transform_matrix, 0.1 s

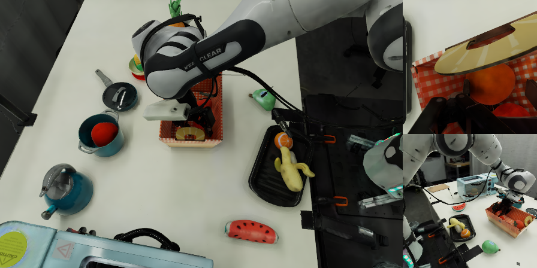R 572 -55 41, -41 31 -86, 85 -21 -48, 70. Camera 551 312 748, 2 -46 -89, -100 -8 2
matrix: 0.331 0.848 -0.413 0.572 0.928 -0.214 0.305 -0.055 0.171 -0.485 -0.858 0.041; gripper: 0.070

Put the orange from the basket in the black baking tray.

matrix: 0.333 0.852 -0.404 0.569 0.922 -0.205 0.327 -0.046 0.196 -0.481 -0.854 0.039
